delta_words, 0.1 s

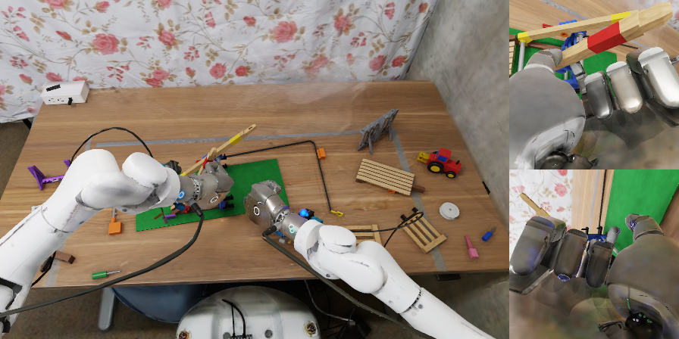R 29 791 446, 18 63 75, 85 28 -44, 15, tips -41 -152 237, -39 -173 237, -19 -147 138, 2 -149 134, 22 -157 126. L -137 718 466, -24 41 88, 93 35 10, 13, tips -67 158 223, -68 180 224, -35 155 127, -17 158 124, 2 165 116. Camera 896, 0 83 56, 100 0 0

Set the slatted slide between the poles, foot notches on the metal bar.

R right 79 away 12 tipnear 6 cw 9 tipleft 10 open 8t499502501i499498501r500500500l500500500 L right 23 down 13 away 5 tipnear 2 tipleft 10 close 13t500500500i500500500
